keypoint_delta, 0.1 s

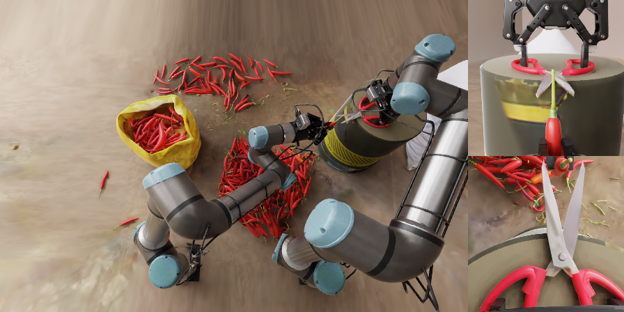R 467 764 422, 0 100 0, -25 0 97, 88. L 324 806 391, 94 25 24, 25 -1 -97, 14. Camera 1131, -5 94 32, 100 6 0

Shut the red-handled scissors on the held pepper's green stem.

R500494500497500512503499487 L520500505496500514503500487
